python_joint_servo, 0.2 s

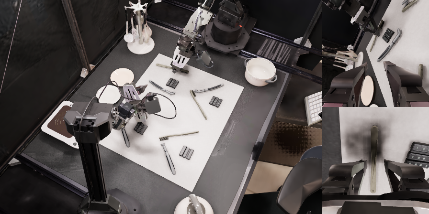R joints -12 3 45 -17 40 -99, 111 -193 16, 19 3 -98, -17 99 0, 27. L joints 25 19 44 30 -47 46, 136 3 76, 6 -93 -36, -48 29 -83, 29. Camera -244 589 989, 27 -49 -83, -88 -48 0
right.servo_j([-0.214, 0.045, 0.778, -0.298, 0.703, -1.723])
right.gripper.move(0.027)
left.servo_j([0.436, 0.339, 0.777, 0.528, -0.813, 0.802])
left.gripper.move(0.029)

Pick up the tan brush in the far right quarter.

right.servo_j([-0.215, 0.046, 0.780, -0.299, 0.699, -1.727])
right.gripper.move(0.000)
left.gripper.move(0.028)
